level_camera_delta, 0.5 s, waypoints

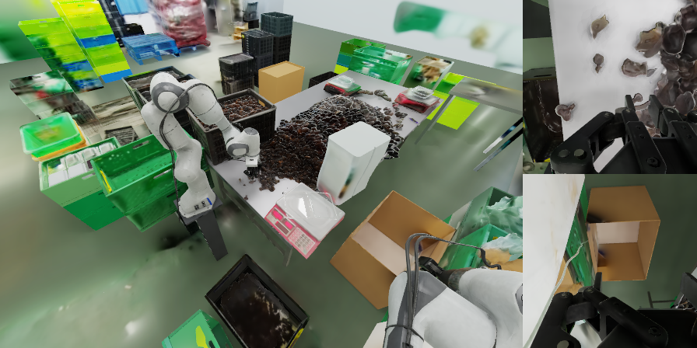R 491 595 138, 37 88 31, -60 -2 80, 87. L -50 914 809, 1 100 0, 74 0 68, 23. Camera 994, 0 74 67, 100 0 0

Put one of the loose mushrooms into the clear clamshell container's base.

R500500500500500500501 L610424387500460500501
